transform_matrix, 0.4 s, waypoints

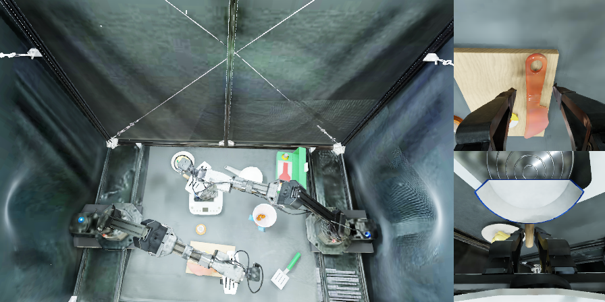R 215 158 67, 25 44 -86, -86 51 1, 14. L -173 -3 37, 6 15 -99, -100 5 -6, 41. Camera -206 16 1263, 43 -2 -90, 2 -100 3
right matrix: -0.447 -0.858 0.253 0.215 -0.738 0.513 0.439 0.158 -0.506 0.010 -0.862 0.067; gripper: 0.014
left matrix: -0.041 -0.997 0.065 -0.173 -0.988 0.050 0.149 -0.003 -0.152 -0.058 -0.987 0.037; gripper: 0.041

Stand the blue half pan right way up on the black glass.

right matrix: -0.457 -0.854 0.249 0.215 -0.740 0.520 0.426 0.156 -0.494 0.010 -0.870 0.058; gripper: 0.000
left matrix: -0.036 -0.997 0.065 -0.175 -0.987 0.045 0.151 -0.003 -0.154 -0.059 -0.986 0.021; gripper: 0.040
